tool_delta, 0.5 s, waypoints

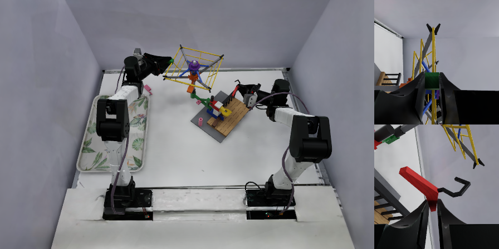R 246 760 638, -87 12 48, 12 -89 44, 12. L -90 698 755, 65 -1 76, 0 -100 -1, 18. Camera 959, 0 87 50, 100 0 0

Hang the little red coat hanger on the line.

R550522542495520481488 L500500500500500500482
